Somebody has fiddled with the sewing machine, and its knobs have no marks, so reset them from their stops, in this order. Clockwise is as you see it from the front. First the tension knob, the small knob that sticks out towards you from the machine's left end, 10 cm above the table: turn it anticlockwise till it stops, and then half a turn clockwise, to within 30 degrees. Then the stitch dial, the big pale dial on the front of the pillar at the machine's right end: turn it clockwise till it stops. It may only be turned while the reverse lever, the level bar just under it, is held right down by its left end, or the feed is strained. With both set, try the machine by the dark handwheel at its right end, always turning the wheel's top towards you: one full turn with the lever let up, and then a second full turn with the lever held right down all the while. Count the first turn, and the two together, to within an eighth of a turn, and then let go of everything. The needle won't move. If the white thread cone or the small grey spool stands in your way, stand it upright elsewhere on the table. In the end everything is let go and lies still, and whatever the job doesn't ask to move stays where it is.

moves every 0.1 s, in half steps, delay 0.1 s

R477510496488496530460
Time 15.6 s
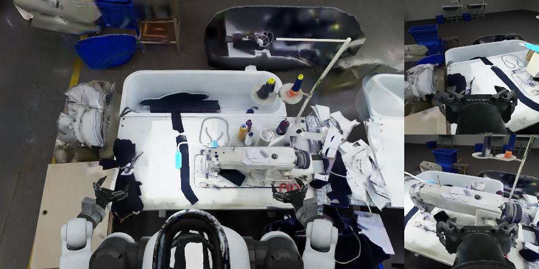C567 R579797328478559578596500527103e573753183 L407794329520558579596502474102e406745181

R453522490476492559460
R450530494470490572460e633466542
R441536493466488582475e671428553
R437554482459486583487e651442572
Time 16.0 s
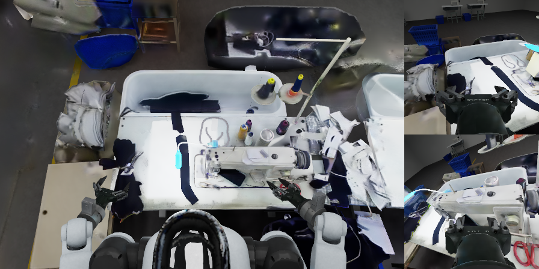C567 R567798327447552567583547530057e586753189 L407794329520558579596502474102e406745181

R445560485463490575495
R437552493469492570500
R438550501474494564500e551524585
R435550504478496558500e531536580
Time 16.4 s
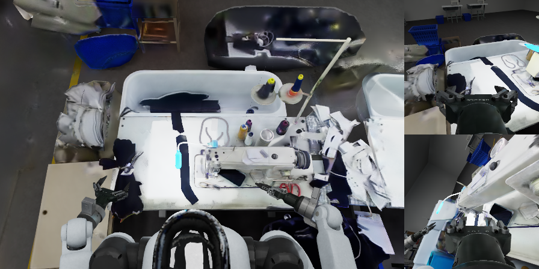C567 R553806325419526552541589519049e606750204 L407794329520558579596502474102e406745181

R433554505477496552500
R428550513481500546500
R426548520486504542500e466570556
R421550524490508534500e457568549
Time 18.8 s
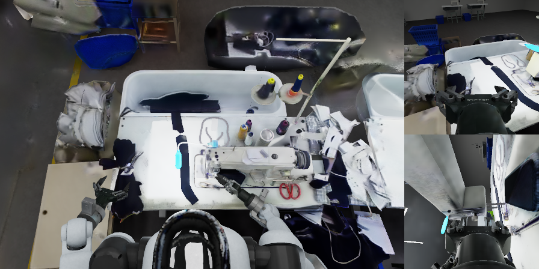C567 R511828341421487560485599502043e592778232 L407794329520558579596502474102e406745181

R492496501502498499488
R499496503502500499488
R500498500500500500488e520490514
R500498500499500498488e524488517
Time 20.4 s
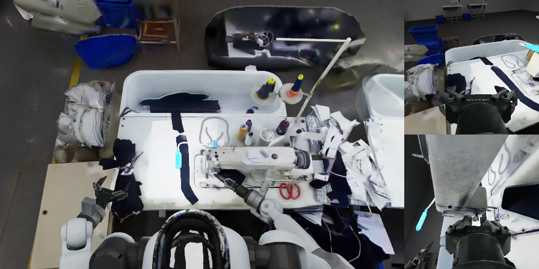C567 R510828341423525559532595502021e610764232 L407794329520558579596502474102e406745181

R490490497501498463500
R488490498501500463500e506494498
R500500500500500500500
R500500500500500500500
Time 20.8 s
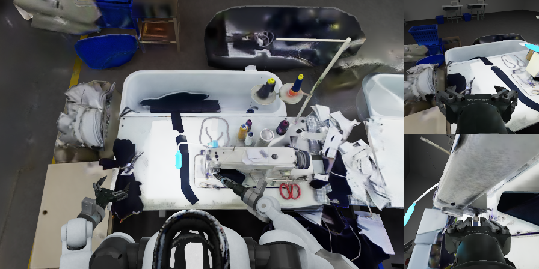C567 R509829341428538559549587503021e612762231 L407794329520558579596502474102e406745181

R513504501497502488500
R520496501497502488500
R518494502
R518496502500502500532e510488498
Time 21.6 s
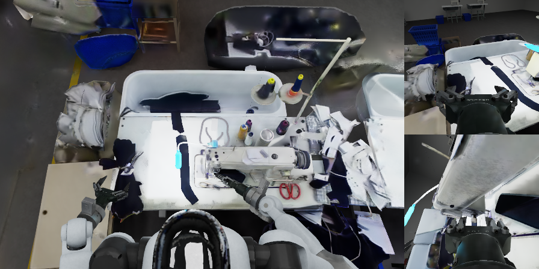C567 R512829342430540559551586503051e612761230 L407794329520558579596502474102e406745181

hold
hold
hold
hold
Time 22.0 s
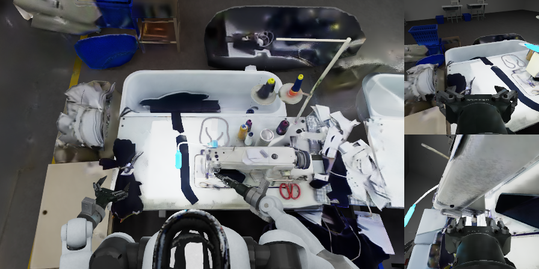C567 R512829342429540558551586502051e612761230 L407794329520558579596502474102e406745181

hold
hold
R488502498
R478504498
R482502498
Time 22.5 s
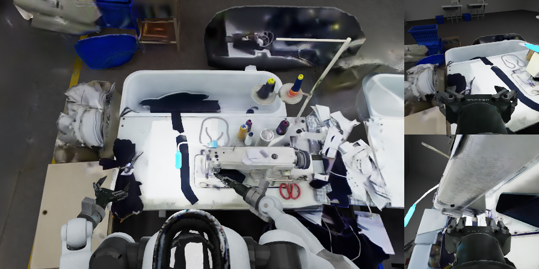C567 R511829341429540558551586502051e612761230 L407794329520558579596502474102e406745181

R494500500
hold
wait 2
R500502500499502498494
R500504500499502498494
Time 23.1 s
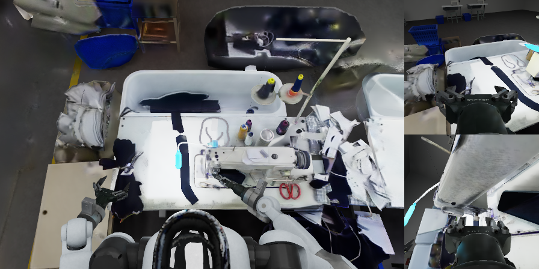C567 R509829341429540559551586502050e611762230 L407794329520558579596502474102e406745181

R497500499500500500488
R501502497500500500488
R501502497500500500488
R502504499500500500488
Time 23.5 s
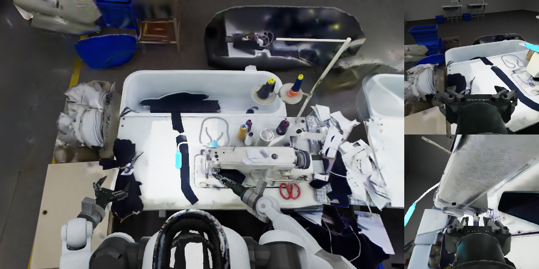C567 R509829341430540559551586502037e611762230 L407794329520558579596502474102e406745181

R503502501500500500488
R500502500500500500488
R500500500500500500488
R500500500500500500488
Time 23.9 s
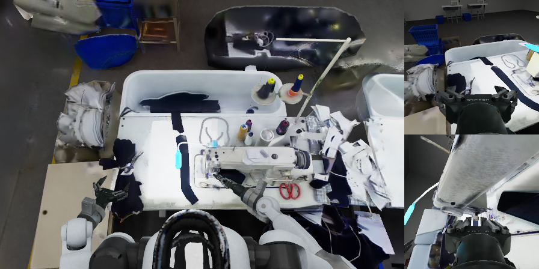C567 R509829341430540559551586502022e611762230 L407794329520558579596502474102e406745181

R500500500500500500489
R500500500500500500494
R498496501500500494494
R494490500500500485494
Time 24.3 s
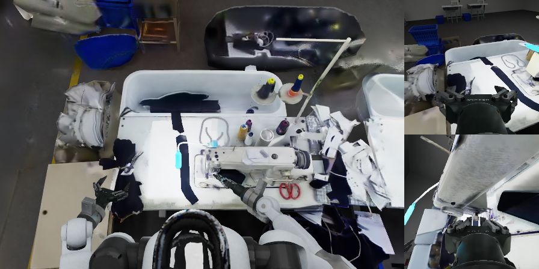C567 R509829341430541559551586502020e611762230 L407794329520558579596502474102e406745181

R491490499501500474504
R489490500500500468500
R489490500501498465500
R487490501501498465500
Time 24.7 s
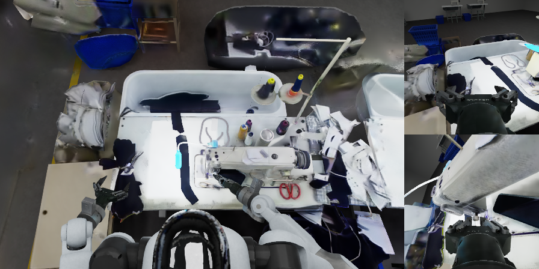C567 R509830341441555559569572501020e611763232 L407794329520558579596502474102e406745181

R487490501501498465500
R487490501502498467500
R487490501502498467500e457544517
R486490501501498465500e450548522
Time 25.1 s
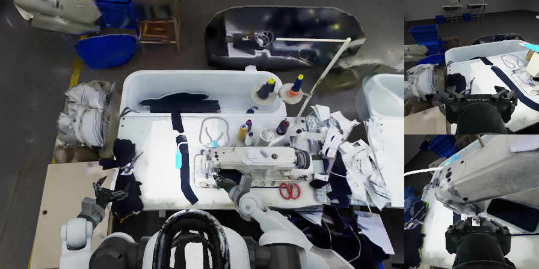C567 R510831341459570559587550501019e606768236 L407794329520558579596502474102e406745181

R486490501502498467500
R487492501502498467500
R490492502502498471500
R492492501501498474500e472524550
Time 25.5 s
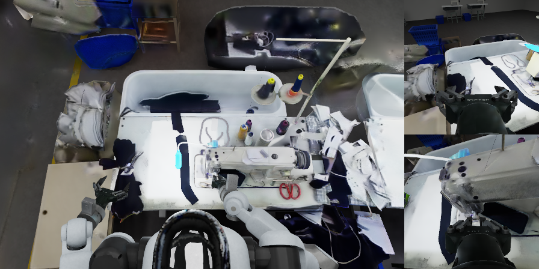C567 R510831341480578559597524501019e597777241 L407794329520558579596502474102e406745181

R494494502501498480500e489512549
R500494504501498487500
R497494503
R497494503
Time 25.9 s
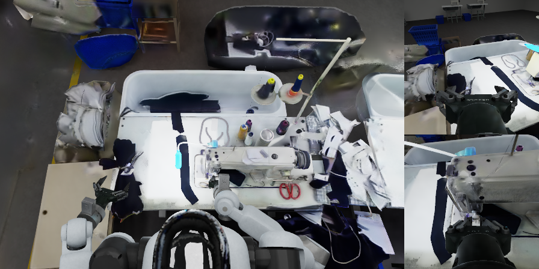C567 R511831341490581558599511502019e593780248 L407794329520558579596502474102e406745181

R497494503e506496509
R497494503
R497494503
R497494503
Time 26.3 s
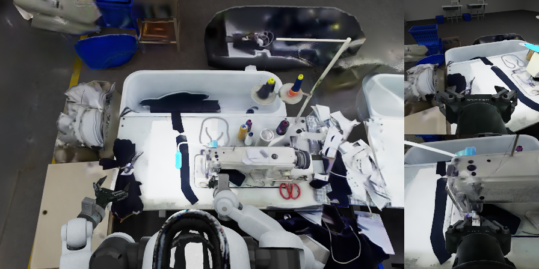C567 R511831341490581558599510502019e594780248 L407794329520558579596502474102e406745181

R497496503
R497496503
R497496503
R497496503
R497496503
R497496503
R497496503
R497496503
R499496503
R499496503
R501496502501500508500
R503498501501500513500
R505498502502500521500
R505498502502500527500e558456490
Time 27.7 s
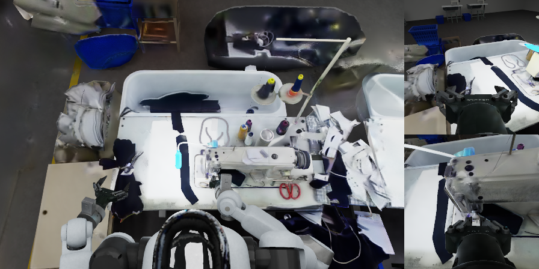C567 R511831341485580558598517503019e598777247 L407794329520558579596502474102e406745181

R507500502500502532500e561450485
R507500502501502534500
R507502502501502536500
R507502502499502537500
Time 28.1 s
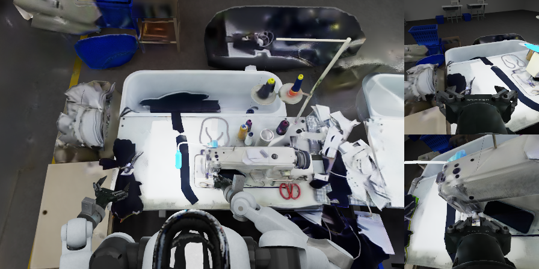C567 R510831341465573558591541503020e609768243 L407794329520558579596502474102e406745181

R507504502499502537500
R507504502499502537500
R507506502499502537500
R507506502499502537500e504488473
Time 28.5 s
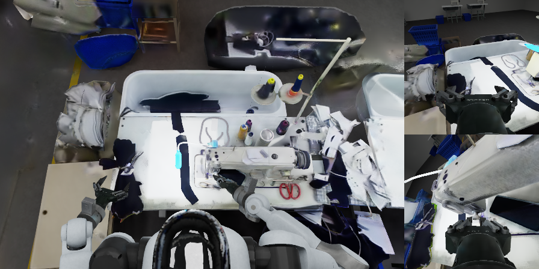C567 R509830341446560558575566503020e615760239 L407794329520558579596502474102e406745181

R507506502499502537500e496498474
R507506502499502537500
R507508502499502535500
R507508502497502536500
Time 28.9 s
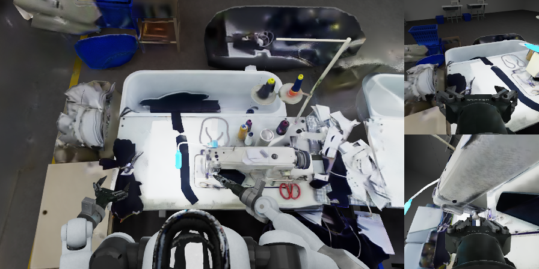C567 R509829341431542558554584504020e615759235 L407794329520558579596502474102e406745181

R507508502498502537500
R505508502498502537500
R505510502498502537500
R505510502498502537500
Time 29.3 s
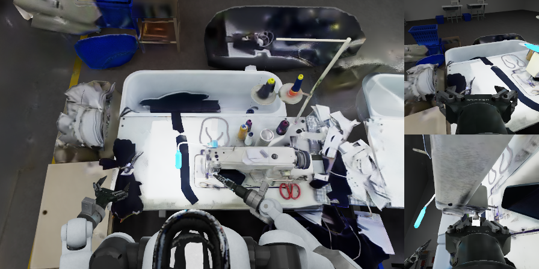C567 R509829341421521558528596503020e611764234 L407794329520558579596502474102e406745181

R505510502498502537500e458542502
R505510502497502536500e455542505
R505508502497502531500
R505508502498502529500
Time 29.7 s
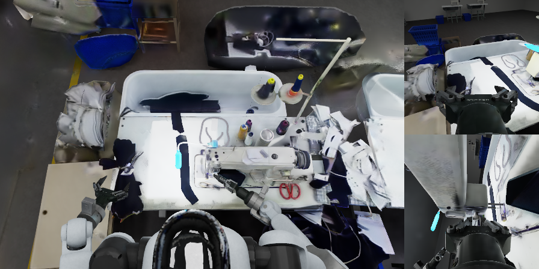C567 R509828341418499558501600503020e603771236 L407794329520558579596502474102e406745181

R505508502498502522500
R505506502497502514500
R505504502498502507529
R505502502497502503529
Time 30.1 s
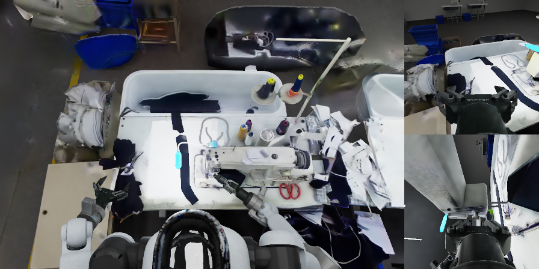C567 R509827341420487558486599503023e599775238 L407794329520558579596502474102e406745181

R504504500497502482521e533474496
R505506496497500465506e554454485
R503498490497498449500
R499498492499500438500
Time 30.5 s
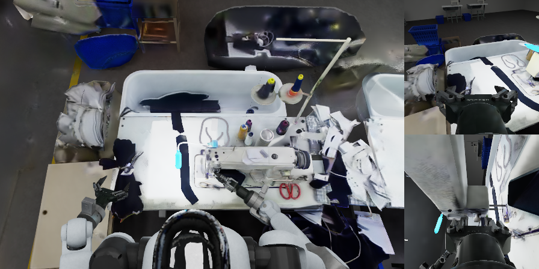C567 R509828342419501559504600502047e605770237 L407794329520558579596502474102e406745181

R496490491500500435500
R494494491499500436500
R492494490499498438500e515480494
R493494492499498438500e498504501
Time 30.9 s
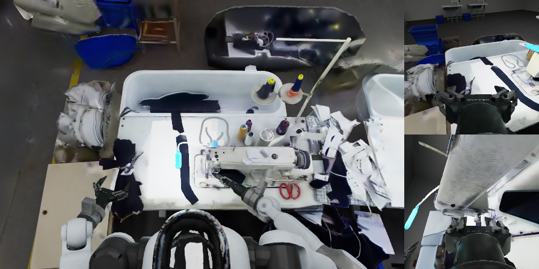C567 R509828342430540559551586502047e614761235 L407794329520558579596502474102e406745181

R493498494499500438500
R490496495499498438500
R489500494499498438500
R491500495499500438500
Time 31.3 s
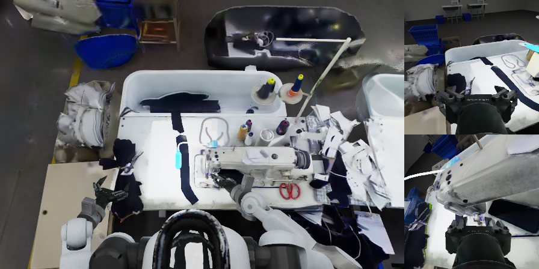C567 R510830342458569559586551502047e609766239 L407794329520558579596502474102e406745181

R497506493499500449494e430564536
R502506495500498461494
R508512493498500479488
R502510495498500494488
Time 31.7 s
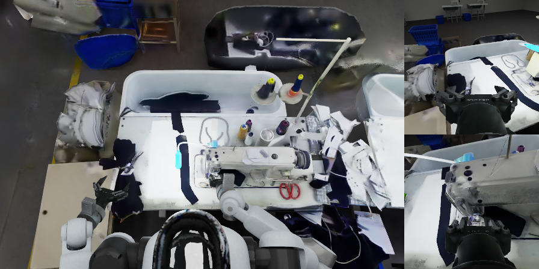C567 R510829342482578560598520503041e597777246 L407794329520558579596502474102e406745181

R508514493497500497488
R508514493497500497488
R506512493497500497488
R503512492497500499488
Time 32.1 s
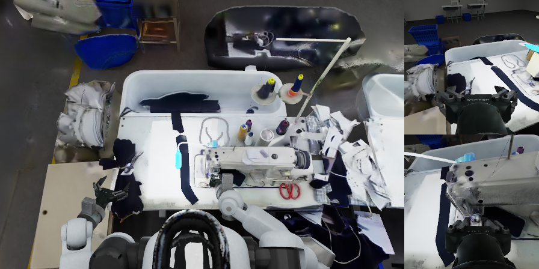C567 R510829342484578560598518502027e597778246 L407794329520558579596502474102e406745181

R500510494496500500488
R497508493496500501488
R497508493498500501494
R497508493498500501494
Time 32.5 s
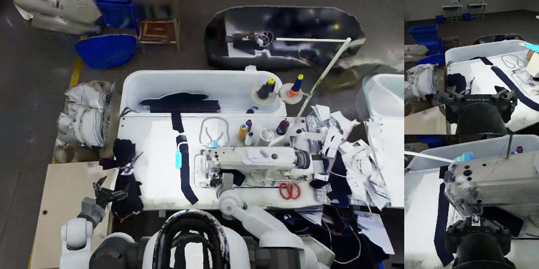C567 R511830342485579560598518502021e597778247 L407794329520558579596502474102e406745181

R497506493498500501494
R497506493498500501504
R497508493
R498506494
R498506494
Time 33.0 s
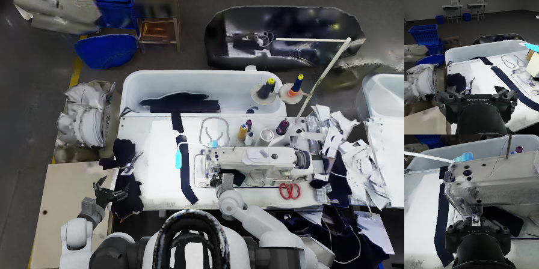C567 R511830342485579560598518502021e597777246 L407794329520558579596502474102e406745181

R498506494
R498506494
R500506494498498505500
R502508495498498512500
R504508494497500520500 Le480480497
R504508494497500525500e549460487 Le475474497
R504510494498500529500e554454483
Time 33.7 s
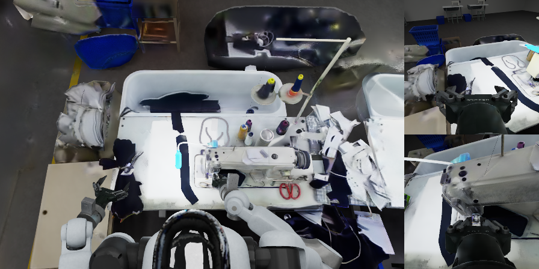C567 R511830342475576560596529502021e602773244 L407794330520558579597502474102e405744181

R504510494498500533500
R504510494499500535500
R504510494499500535500 Le474472499
R504512494496498534500 Le470468499
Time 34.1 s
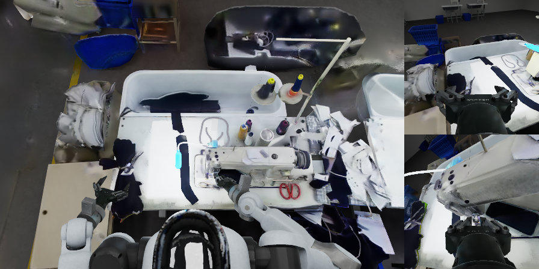C567 R510829342456567560585553503021e612764240 L407794330520558579596502474102e404743180

R502512495496498534500 L501502497
R502512495499500535500e504488473
R502512493499502535500e496496474
R502510495496502534500 Le475472501
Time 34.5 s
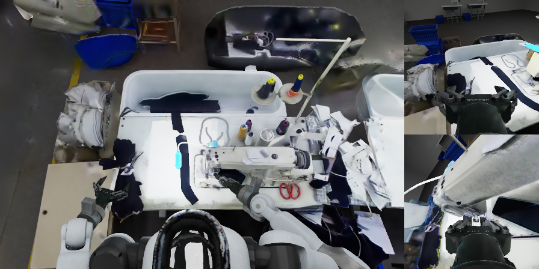C567 R510829342439553559567574504021e615759236 L407795329520558579596502474102e401739180

R502510495496500534500 Le470468501
R500510496498500533500
R500510494498500533500
R500510494497500536500
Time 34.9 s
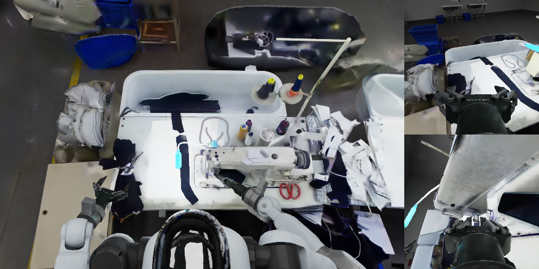C567 R510829342428535560546589503021e613761234 L407794329520558579596502474102e398736181

R500510494497498536500 Le477476502
R498510494499498535500e466534496 L538476509510514503494e472470505
R498510494498500533500e461538498 L579456516519530505494
R499510496496500534500 L611440521526538507488
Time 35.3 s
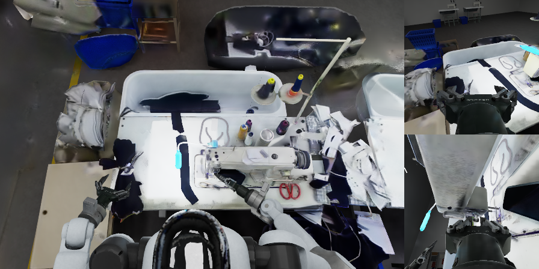C567 R510828342421514559520598504021e608766234 L413791331525555580594505467099e394734181

R498508494497498536500 L620438522529542508488
R499508496497498531500 L632442519530544510488
R499506496498500527500 L634448518530544512488
R499506496499500520500 L640454512529546512488
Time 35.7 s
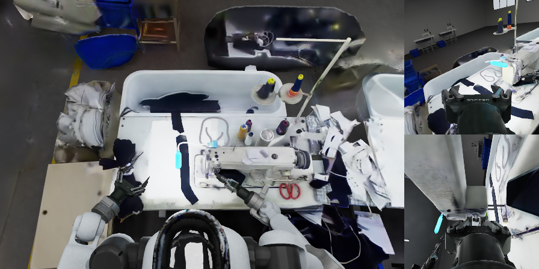C567 R510828342420494559495600503020e601773236 L438780335546541579579522442083e386734188

R499504496499498513500 L638462508527544515488
R499504496498498505528 L643476502526544518488
R499504496498498501528 L647484496526544518488
R511508489500500500521e516490509 L645498491523542521488e443544640
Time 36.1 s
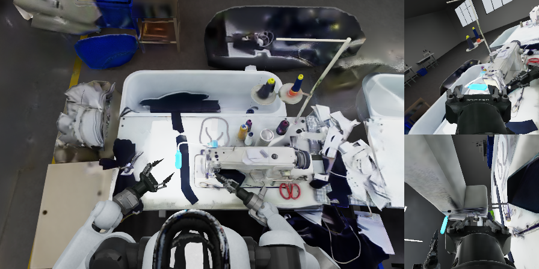C567 R510827341420486559485599503034e598776238 L467774336565534568552545427067e373741207

R523510482500500500506e522484506 L640508486522540524488e468560648
R534518476 L633512482520538522488
R536514477 L623520480517534521488
R527514481 L601518484513526516488
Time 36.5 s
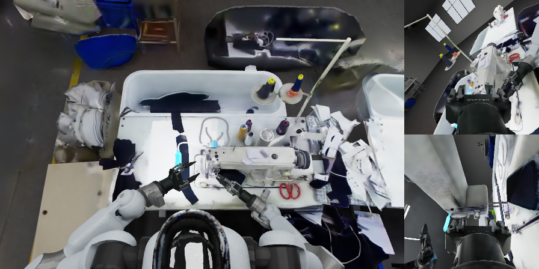C567 R514827338420485559484599504047e601774238 L495776334576537553520564426050e368754235

R517512489 L585516486510522513488
R509508496 L545510493505512507488
R508508499 L514504497500504500488
R506508500 L499506498498500501488
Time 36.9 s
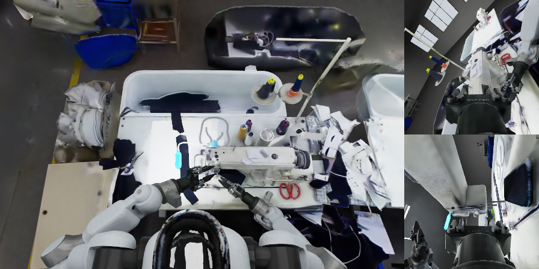C567 R516828336420485559484599503047e602772237 L509778332579540546506570429034e375765249

R506508500 L499504498498500501488
R506508500 L499502498499500498488
R506508500 L501500497499500498488
R504508500 L499504498498500501489
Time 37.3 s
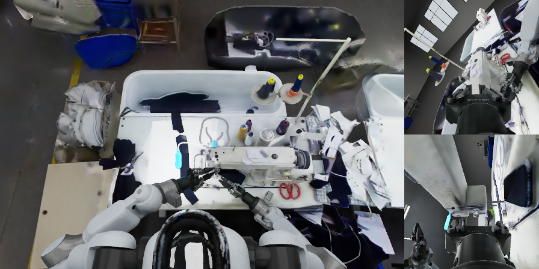C567 R516828336420485559484599503047e602772237 L509778332579540546506570429017e375765249

R502506499 L497502499500500500491
L500500500500500500493
L500502500500500500495
hold
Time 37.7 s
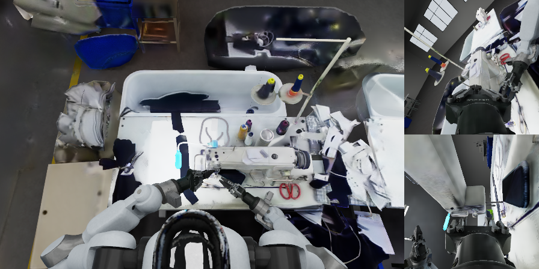C567 R517829336420486559485599503047e603772237 L509779332579541546505569428001e374765249

hold
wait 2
R532500483511504483500
R565502468523510465500
R583500465536516445500
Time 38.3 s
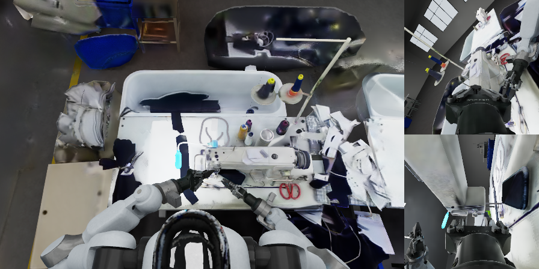C567 R521829334421490560494599509047e606769235 L509779332579541546506570428000e374765249

R580494469547520432500
R574484471550520429500
R570484470550520429500e525432439
R571486474550522429500e510444438
